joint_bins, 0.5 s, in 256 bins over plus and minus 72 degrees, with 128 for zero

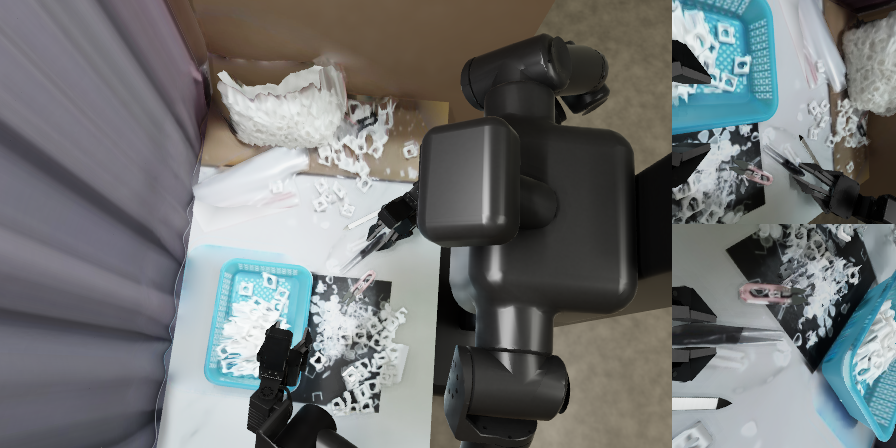R joints 44 -25 25 -122 10 27 12, 166 -69 24, 48 49 -72, 72 -70 0, 23. L joints -4 49 -26 -104 3 9 -69, 334 169 137, -8 -71 -70, -99 11 1, 54. Camera 232 228 1366, 3 -24 -97, -99 -10 0

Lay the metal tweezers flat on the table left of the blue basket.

95 131 145 108 138 176 152 0 110 113 110 148 118 110 115 126
